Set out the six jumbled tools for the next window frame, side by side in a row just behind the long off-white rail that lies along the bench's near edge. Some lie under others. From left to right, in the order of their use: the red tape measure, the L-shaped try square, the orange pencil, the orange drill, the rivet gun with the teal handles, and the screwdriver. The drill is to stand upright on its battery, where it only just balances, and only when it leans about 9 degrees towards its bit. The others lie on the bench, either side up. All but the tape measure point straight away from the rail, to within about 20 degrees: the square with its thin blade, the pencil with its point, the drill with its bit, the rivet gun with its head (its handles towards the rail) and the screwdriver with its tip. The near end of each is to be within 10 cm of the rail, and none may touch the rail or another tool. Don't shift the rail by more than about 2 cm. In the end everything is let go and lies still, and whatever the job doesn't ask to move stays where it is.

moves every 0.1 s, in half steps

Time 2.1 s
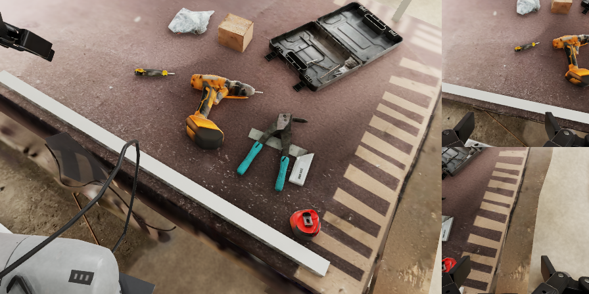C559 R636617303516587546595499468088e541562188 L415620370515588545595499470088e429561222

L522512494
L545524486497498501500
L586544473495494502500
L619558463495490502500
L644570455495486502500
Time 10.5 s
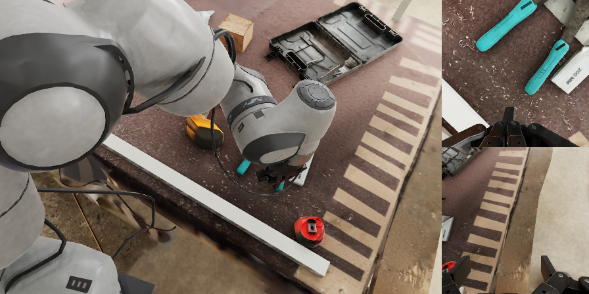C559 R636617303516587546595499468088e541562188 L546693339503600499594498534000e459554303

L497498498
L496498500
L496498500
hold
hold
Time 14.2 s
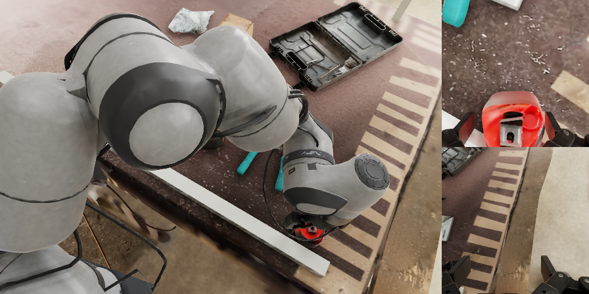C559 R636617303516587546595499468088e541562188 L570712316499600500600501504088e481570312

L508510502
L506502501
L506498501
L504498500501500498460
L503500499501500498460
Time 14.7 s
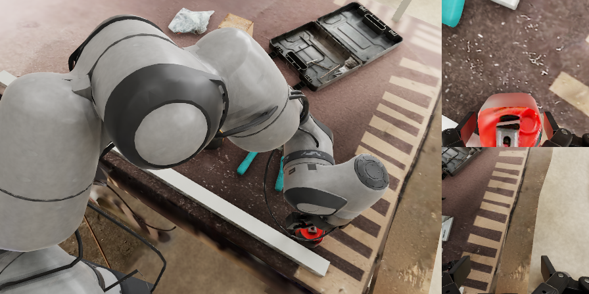C559 R636617303516587546595499468088e541562188 L571713316499600500600501505081e481571313

L500500500501500498460
L500500500500500500460
L498500499500500500460
L498500499500500500460
L498500499500500500460
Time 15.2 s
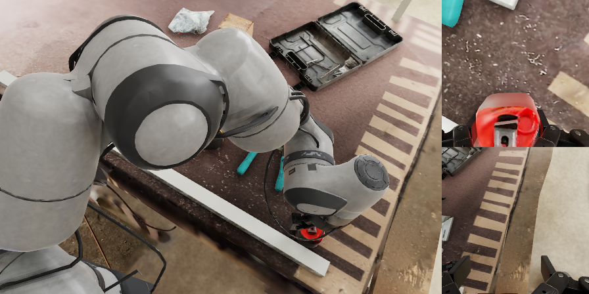C559 R636617303516587546595499468088e541562188 L571713316500600500600500505070e481570312

hold
hold
hold
hold
L498502499
hold
hold
L498500499
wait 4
L498492499
L498484499
L497464501
L497446501
L471416516500498500490
L443392532499496502490
L392396561501492503490
L350410584502488505490
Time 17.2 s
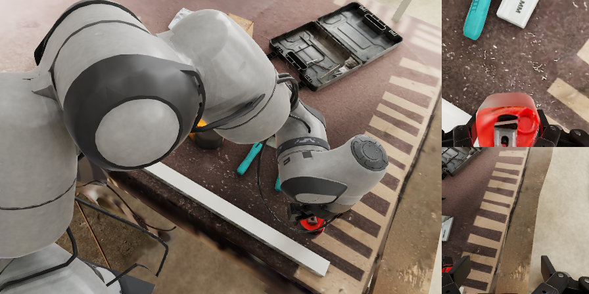C559 R636617303516587546595499468088e541562188 L566702321502600499599498510070e474563308

L322438593502484505490
L316458592502480505490
L319472587501478503490
L325480583502476501490
L331480582502474501490
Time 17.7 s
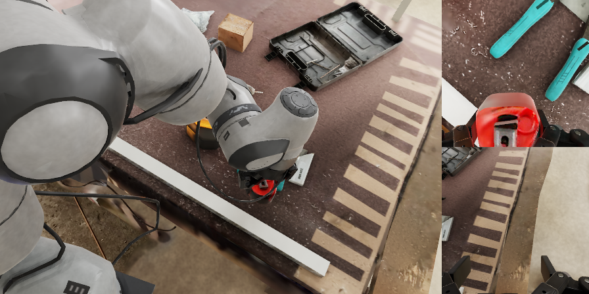C559 R636617303516587546595499468088e541562188 L534697340500600499596501528070e459553300

L334482584503472502490
L338482586503470502490
L339482587503468499490
L342482586503468499490
L344484587500466500490
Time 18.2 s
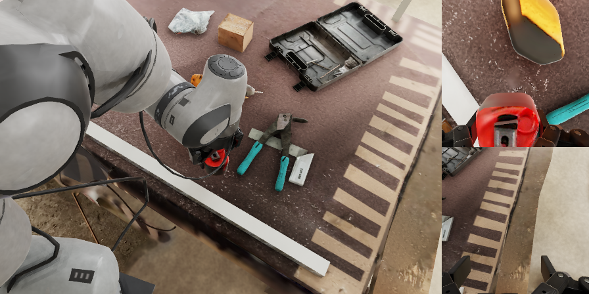C559 R636617303516587546595499468088e541562188 L503697358499600500586501551070e451549294

L345486585500466500490
L348488587500464500490
L351490586498464499490
L353490587498464499490
L355490591499464497490
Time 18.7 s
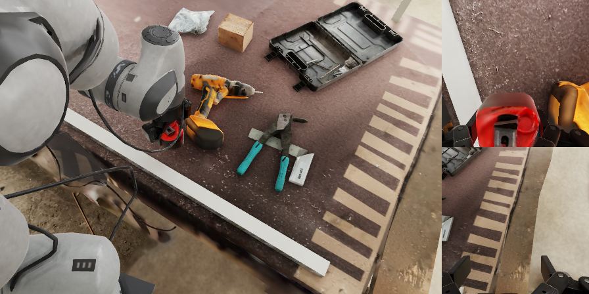C559 R636617303516587546595499468088e541562188 L472696375498600501568500573070e444549295

L357492597497464496490
L359498598497464498490
L359502600495464497490
L359506600492464498490
L357506601489464499490
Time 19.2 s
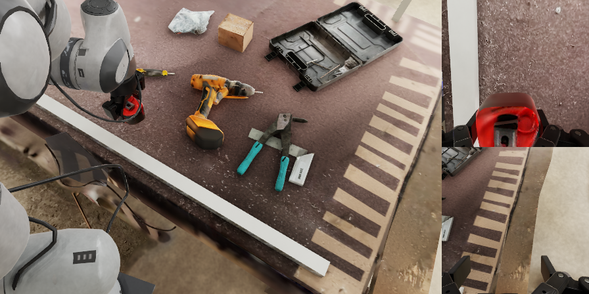C559 R636617303516587546595499468088e541562188 L442694393499600504545497589070e437551302

L354506602489462499490
L355506605492462498490
L355506605492462498490
L357508604490462497490
L357508604491464495490
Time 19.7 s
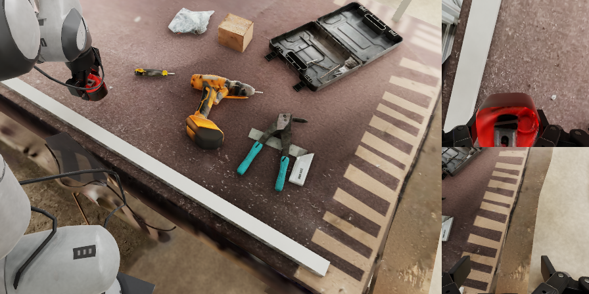C559 R636617303516587546595499468088e541562188 L412694410497600504521497598070e428558314

L358508606491464495490
L360508607490466492490
L362510608491468491490
L360514612493470492490
L359518614493472492490
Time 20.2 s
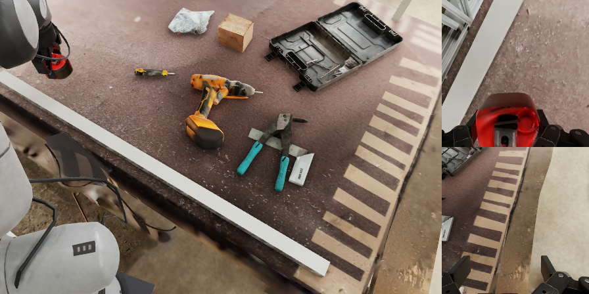C559 R636617303516587546595499468088e541562188 L382694428495600502500498600070e419571327

L363532611494474490490
L365546610494476490490
L394570592495484488490
L421588575495490488490
L460584551497496489490
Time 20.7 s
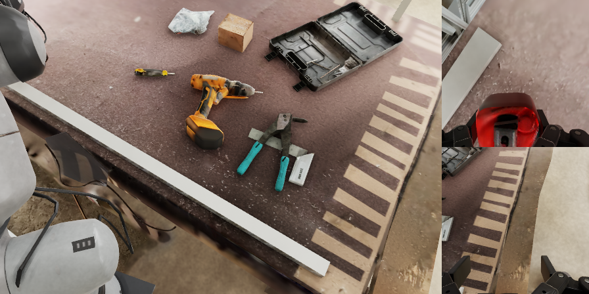C559 R636617303516587546595499468088e541562188 L359702442495600501488499599070e410593339

L487570532497498489490
L502550517497500489490
L506532510497500489490
L509516505497500489490
L509508500497500489490
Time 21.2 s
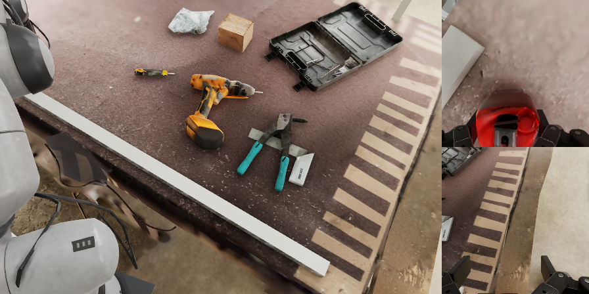C559 R636617303516587546595499468088e541562188 L357711446495600501488498599070e408604342

L510504499495500488490
L512502495495500488490
L512502495495500488490
L512504495497500489490
L507504495497500489490
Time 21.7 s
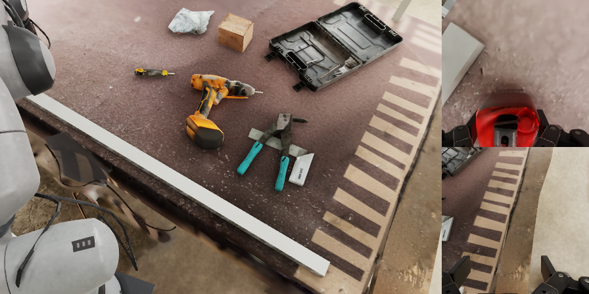C559 R636617303516587546595499468088e541562188 L358711446497600500487500599070e408606343

L505506496498502492490
L502504497499502493490
hold
hold
hold
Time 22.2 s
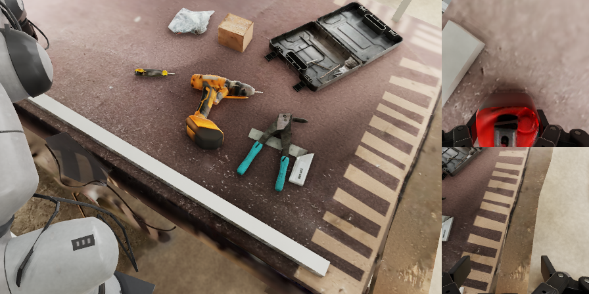C559 R636617303516587546595499468088e541562188 L358711445500600499487501599070e406607342

L504498500
L503498499
hold
hold
hold
L499500497499500502518
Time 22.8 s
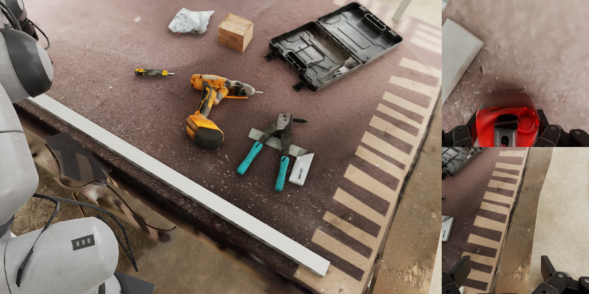C559 R636617303516587546595499468088e541562188 L358711446501600499487501599070e406607342

L499502497499500502518
L499504497499500502518
L499508497499500502512
L499498497
L499490497
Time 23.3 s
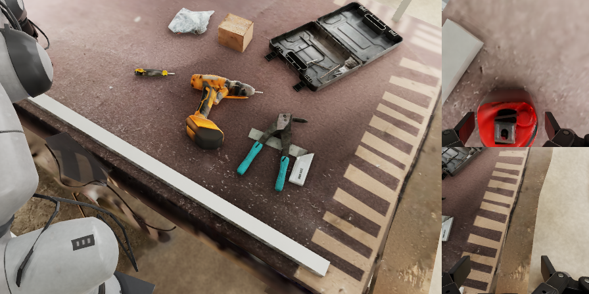C559 R636617303516587546595499468088e541562188 L358711446500600500487501599088e406607342

L501468498
L502448497
L531420494499516502500
L562398491499534502500
L601412488497562501500
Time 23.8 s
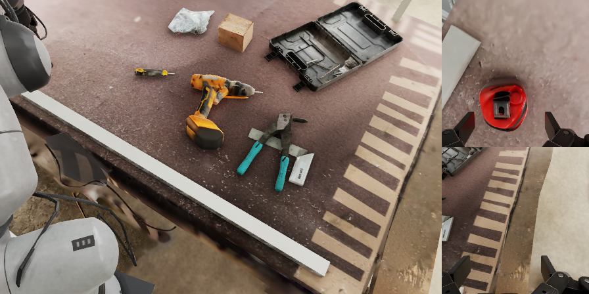C559 R636617303516587546595499468088e541562188 L362699449501600502498498600088e408601341

L626432479496582503500
L629462469495596504493
L622484465494602506493
L610498467499606506492
L598506472502608505500
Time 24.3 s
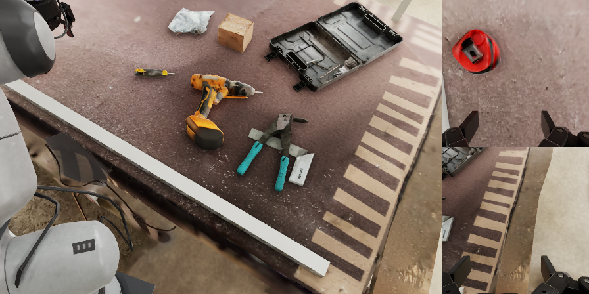C559 R636617303516587546595499468088e541562188 L386691448502600499556499583079e415588338

L590508474502608505495
L586506477503608506500
L584504480503608506495
L585504483503608506500
L585504483504608505495
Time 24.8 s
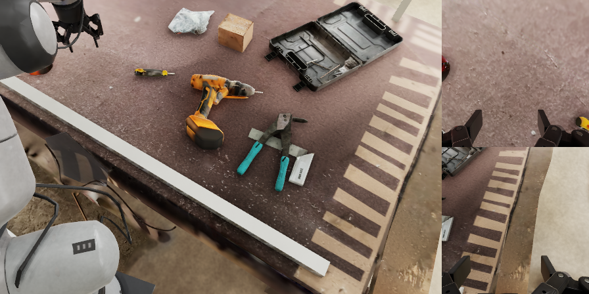C559 R636617303516587546595499468088e541562188 L404692447502600499596499527072e419583336

L582504484504608505500
L582504484504608505495
L581504486504608505500
L583504487504608505495
L585504488505608503500
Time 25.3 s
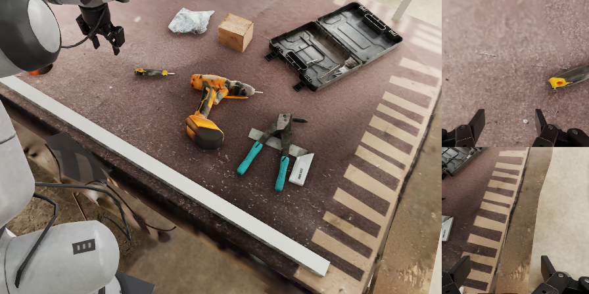C559 R636617303516587546595499468088e541562188 L421691447502600498591498459066e422581336

L587508487505608503495
L589510488505608503500
L595514489505608503494
L600520489505608503500
L601538492505602503493
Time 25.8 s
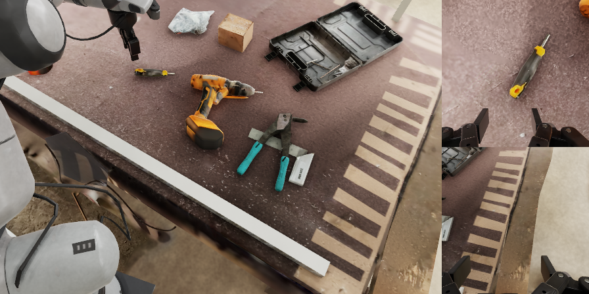C559 R636617303516587546595499468088e541562188 L440692445502600498544497410058e424580336

L599558495505596503500
L569574500505576503500
L540582502505560503500
L514564503506536501500
L502544505506520501500
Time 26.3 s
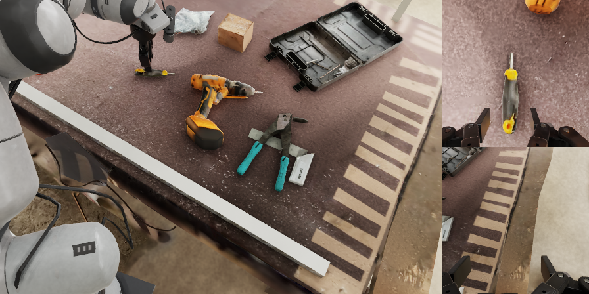C559 R636617303516587546595499468088e541562188 L451701444501600498505498400055e426584339

L497524505506510501500
L497512505505506503500
L498508503505504503500
L498510503505504503500
L500510500
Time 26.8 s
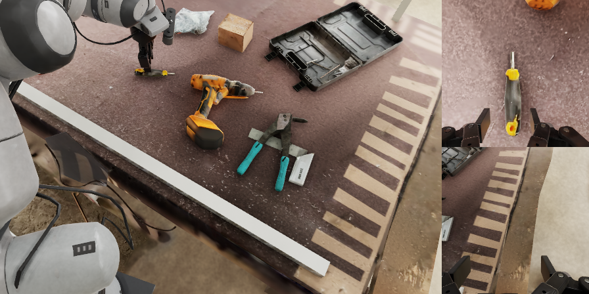C559 R636617303516587546595499468088e541562188 L451703445501600500501500400055e426585339

L501510498
L499508497
L499504497
hold
hold
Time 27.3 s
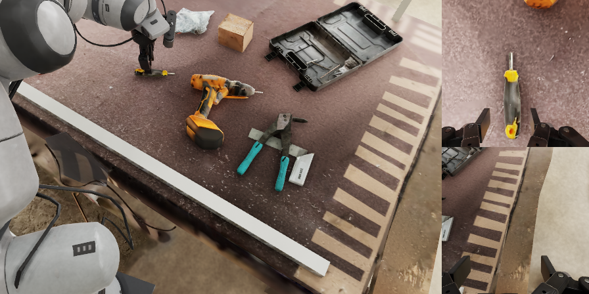C559 R636617303516587546595499468088e541562188 L451704445501600501500501400055e425585339

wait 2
L498514499
L498532499
L500542500
L502546501
L505540503
L507530504
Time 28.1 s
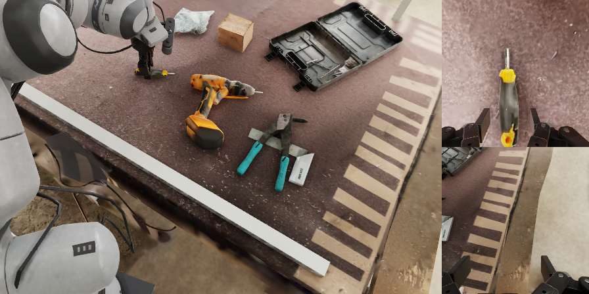C559 R636617303516587546595499468088e541562188 L450710444501600500500500400055e425587341

L506518506
L506508506
L505502507
L505500507
L505500507499500502460
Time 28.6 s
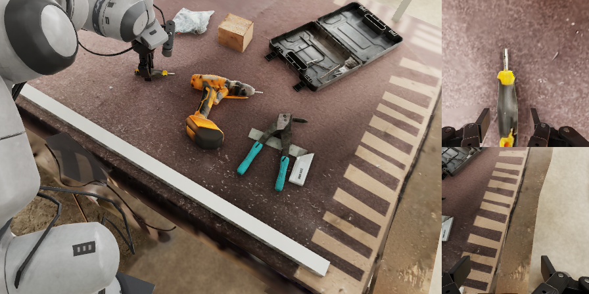C559 R636617303516587546595499468088e541562188 L451712444501600500500500400054e425588341

L505500507499500502460
L505500507499498502460
L503500506499498502460
L501502503499498502467
L500502500497498501474
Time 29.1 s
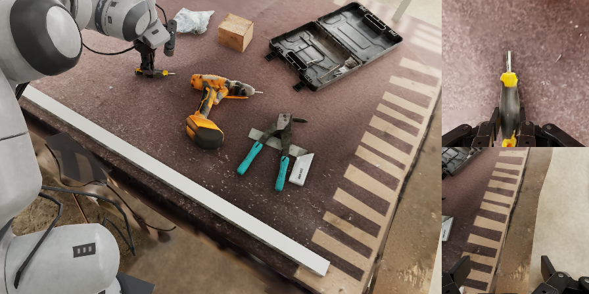C559 R636617303516587546595499468088e541562188 L451712445500600501500501400027e426589341

L498502499498498499474
L498502499498500499474
hold
hold
hold
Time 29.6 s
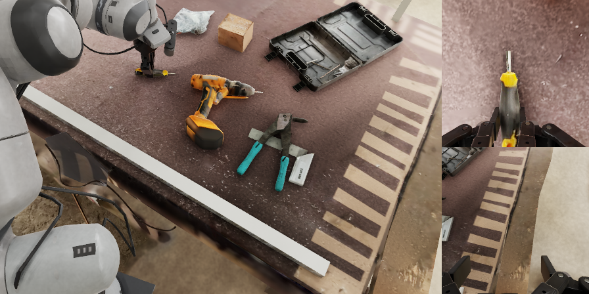C559 R636617303516587546595499468088e541562188 L451712445500600501501501400027e426589342

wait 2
L498504499
hold
L498502499
L498494499
L498484499
L498464499
L499444497
L507398492500500500490
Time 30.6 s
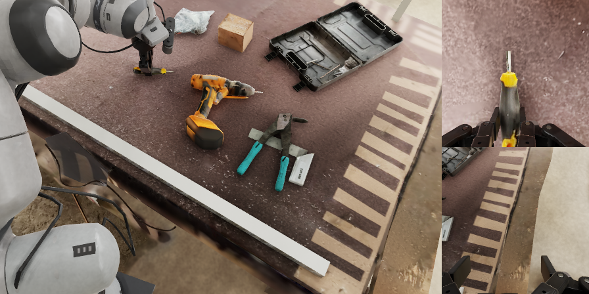C559 R636617303516587546595499468088e541562188 L450710446500600501502501400027e426588341

L513358484498500499490
L540340444500490500490
L562340406499480502490
L586378358498468503490
L598416321497458505490
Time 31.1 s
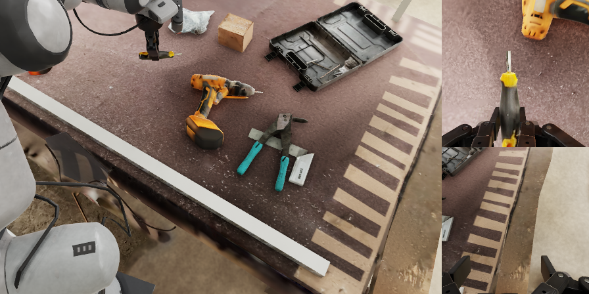C559 R636617303516587546595499468088e541562188 L460687439503600500513500401027e429574332

L599454301497448505490
L598474300502442505490
L594484303503438506490
L589484307506436506490
L587482311506434506490
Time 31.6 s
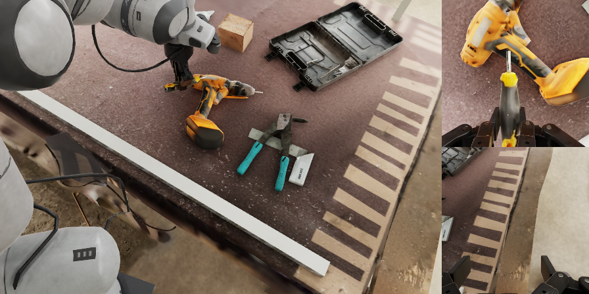C559 R636617303516587546595499468088e541562188 L483685408502600497546496412027e439558315

L587480315508434507490
L585482318508436507490
L583484322509438505490
L581498325510442506490
L578512331511446504490
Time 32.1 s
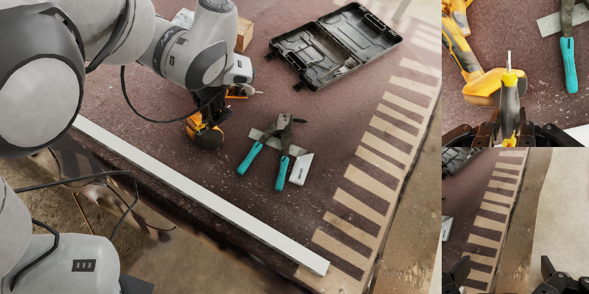C559 R636617303516587546595499468088e541562188 L504685376501600496575497434027e448551300

L564554357511454504490
L549590379511462501490
L521610425509474500490
L504620461505484498490
L498598487504492497490
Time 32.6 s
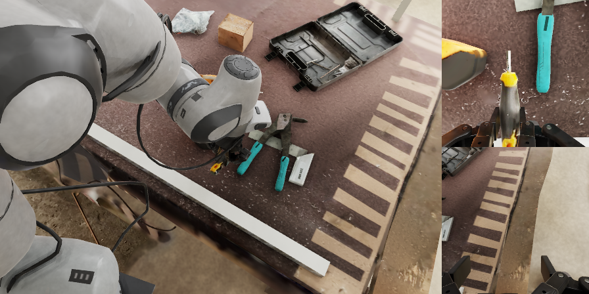C559 R636617303516587546595499468088e541562188 L512701358498600499586501448027e453552301

L499576497502494497490
L503550499504496497490
L509530500506498497490
L511512501508498498490
L511502501506498497490
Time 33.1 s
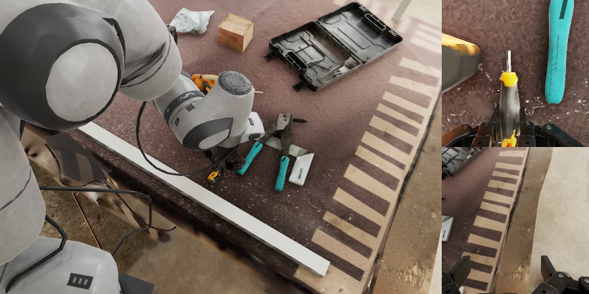C559 R636617303516587546595499468088e541562188 L511711358499600497587500450027e454557311

L509494500506498497490
L506492501506500497490
L504492500506500497490
L505492498505500498490
L502494497
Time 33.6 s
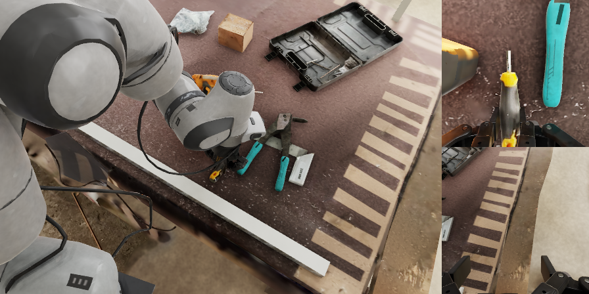C559 R636617303516587546595499468088e541562188 L513711359500600499587499450027e454557311

L498494495
L496494495
L493494496
L492494498
L494494499
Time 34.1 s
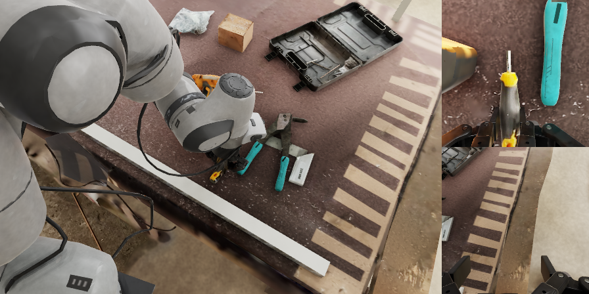C559 R636617303516587546595499468088e541562188 L512710358500600500587500450027e454557310

L496496500
hold
hold
hold
hold
hold
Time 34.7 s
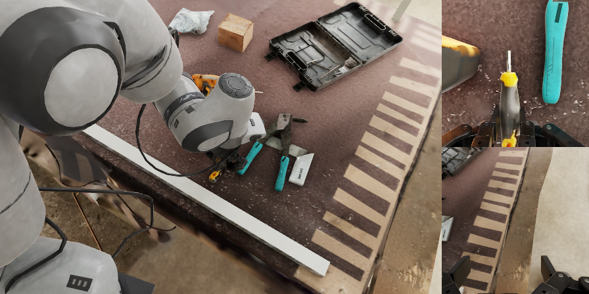C559 R636617303516587546595499468088e541562188 L512710358500600500587500450027e454556309

L502504501500500500518
L502506501500500500518
L502508501500500500518
L503508499500500500511
L503500499
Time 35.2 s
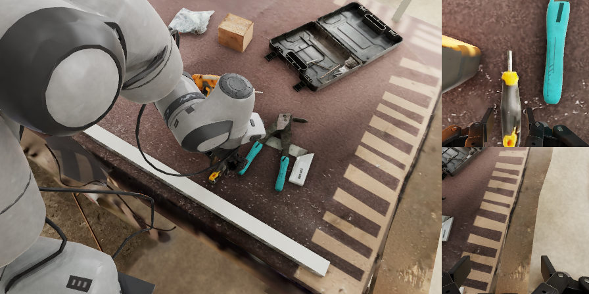C559 R636617303516587546595499468088e541562188 L512710358499600501587501450045e454556309

L503490499
L503468499
L503446499
L498406503498512499500
L488376509499524502500
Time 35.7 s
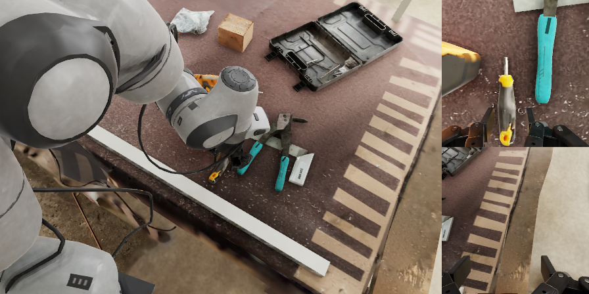C559 R636617303516587546595499468088e541562188 L514703359501600501586499449045e453553304

L474378531501554503500
L466392549502580501500
L463424562500598500506
L467450567497604501506
L475472569494608499508
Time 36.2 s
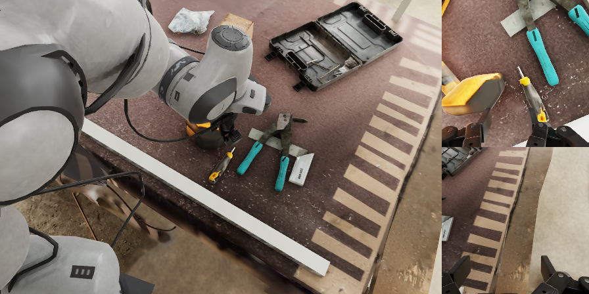C559 R636617303516587546595499468088e541562188 L509685371502600506551505414051e451548292

L484484566492610498500
L488494567489610496505
L491500566487610495500
L493506567487610495505
L494510568486610492500
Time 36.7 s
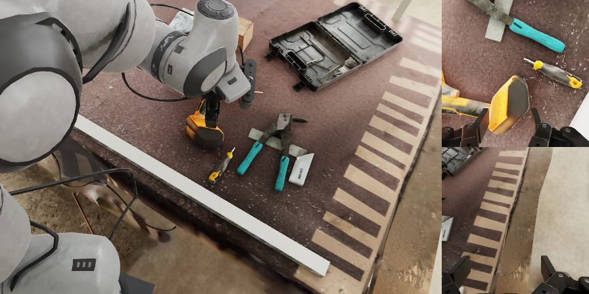C559 R636617303516587546595499468088e541562188 L504682383504600504485505401058e448550298

L493512570485610494505
L493514570485610494500
L493516574487612495505
L493516574485612494500
L492522576485612494506
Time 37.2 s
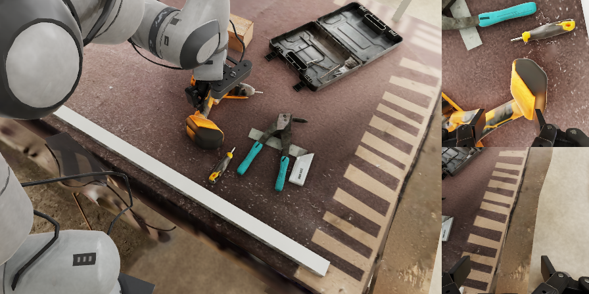C559 R636617303516587546595499468088e541562188 L501684396504600497426502433065e444555310

L491524577484612496500
L492536580484612496506
L492546580484612496500
L495564566482604495507
L496580553482598495500
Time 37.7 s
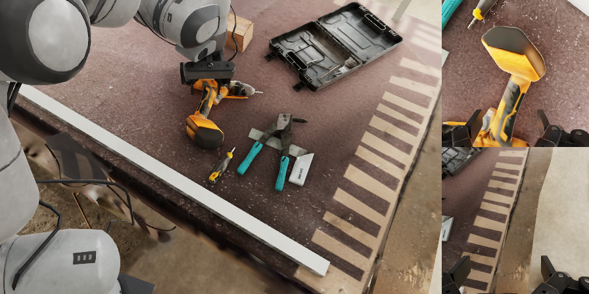C559 R636617303516587546595499468088e541562188 L498690408498600492400498495073e441566325

L502580533484580496500
L505574519486562497500
L508548511489540496500e480558548
L505526507490524497500e481542533
L501508507492514498500
